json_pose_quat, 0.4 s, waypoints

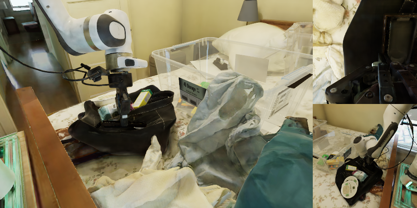R 407 9 122, -20 -37 -91, 15 90 -40, 2. Camera 196 -546 520, 45 74 -50, 84 -54 -4
{"arm": {"position": [0.407, 0.009, 0.122], "rotation": [0.083, -0.096, -0.972, 0.197], "gripper": 0.002}}

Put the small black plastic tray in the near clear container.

{"arm": {"position": [0.453, 0.015, 0.260], "rotation": [0.039, -0.069, -0.986, 0.149], "gripper": 0.000}}
